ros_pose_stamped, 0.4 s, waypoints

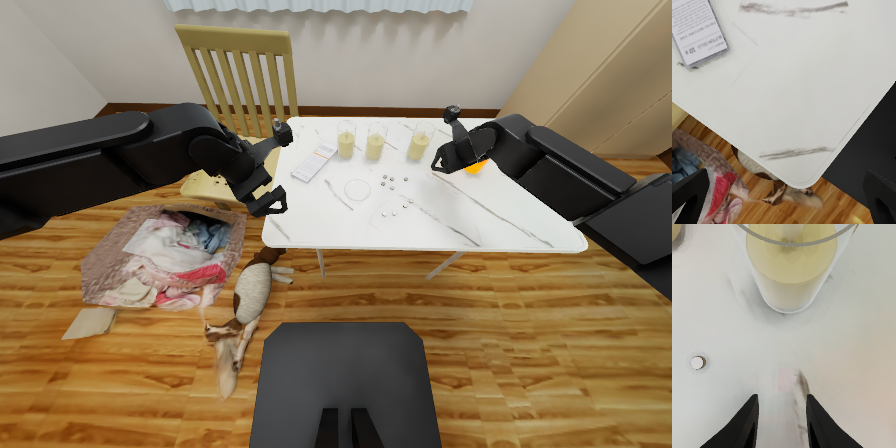R 639 -251 53, 43 20 -88, 42 -91 -1, 29. L 494 159 124, 20 -27 -94, -83 -56 -2, 99. Base. Camera 218 24 468, 50 0 -87, 0 -100 0
right_pose: {position: {x: 0.6388, y: -0.2506, z: 0.0526}, orientation: {x: -0.948, y: -0.206, z: -0.237, w: 0.056}}
right_gripper: {position: 0.0291}
left_pose: {position: {x: 0.4939, y: 0.1588, z: 0.1235}, orientation: {x: 0.870, y: -0.462, z: 0.154, w: 0.073}}
left_gripper: {position: 0.0989}
base: {forward: 0.0000, left: 0.0000, turn_left: 0.000}

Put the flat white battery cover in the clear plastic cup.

right_pose: {position: {x: 0.6440, y: -0.2495, z: 0.0432}, orientation: {x: -0.948, y: -0.205, z: -0.238, w: 0.055}}
right_gripper: {position: 0.0299}
left_pose: {position: {x: 0.4884, y: 0.1680, z: 0.1245}, orientation: {x: 0.872, y: -0.458, z: 0.155, w: 0.075}}
left_gripper: {position: 0.0994}
